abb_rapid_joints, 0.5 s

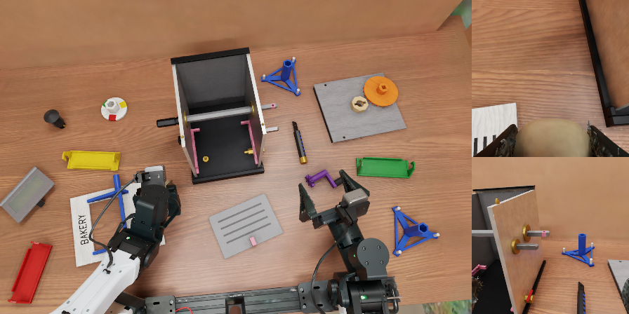R joints -2 2 1 0 -15 6, 240 -211 215, 97 24 0, 24 -97 -8, 92. L joints -25 69 22 4 -17 -18, 300 166 90, 75 -3 -66, 0 -100 4, 46. Camera 54 -9 947, 34 -2 -94, -9 -100 -1
T_ROB_R: MoveAbsJ [-1.5,1.8,1.4,0.0,-15.1,5.7], vmax, fine, tool0;
T_ROB_R: g_MoveTo 92.2;
T_ROB_L: MoveAbsJ [-24.7,68.9,21.9,4.3,-17.2,-18.2], vmax, fine, tool0;
T_ROB_L: g_MoveTo 46.4;

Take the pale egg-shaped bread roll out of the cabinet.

T_ROB_L: MoveAbsJ [-12.2,86.9,32.7,15.2,-4.7,-4.9], vmax, fine, tool0;
T_ROB_L: g_MoveTo 43.1;
